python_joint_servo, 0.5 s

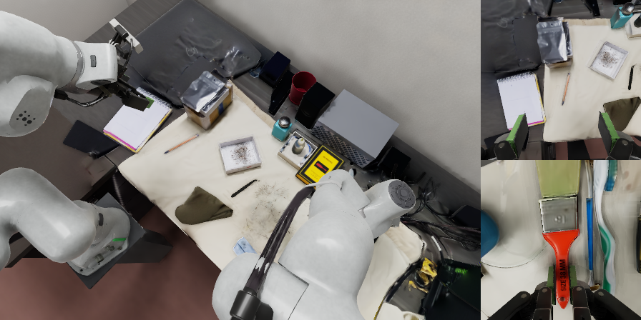R joints 38 34 -33 -121 33 141 -2, 546 -258 16, -7 2 -100, -27 -96 0, 18. L joints 4 -62 6 -161 2 124 11, 344 353 384, 44 -1 -90, -3 -100 -1, 87. Camera 224 -91 987, 24 22 -94, 67 -74 0
right.servo_j([0.660, 0.590, -0.577, -2.121, 0.570, 2.468, -0.041])
right.gripper.move(0.018)
left.servo_j([0.074, -1.084, 0.109, -2.809, 0.031, 2.170, 0.187])
left.gripper.move(0.087)

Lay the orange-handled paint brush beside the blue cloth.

right.servo_j([0.727, 0.489, -0.659, -2.149, 0.488, 2.401, 0.016])
right.gripper.move(0.000)
